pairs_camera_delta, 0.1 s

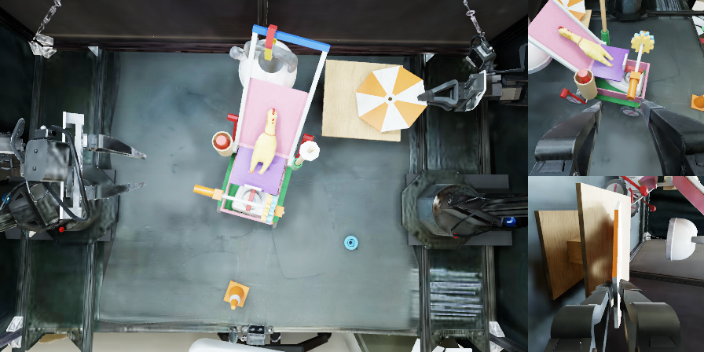R 364 -180 741, -94 -4 33, -33 -11 -94, 4. L -203 -9 521, 86 5 51, 0 100 -9, 36. Camera 855, 2 -8 -100

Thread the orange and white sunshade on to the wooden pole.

R: position x=-5 y=-2 z=-14 rotation rx=+0.0 ry=-0.1 rz=-0.2 grip=-4 | L: position x=+0 y=+0 z=+0 grip=+1
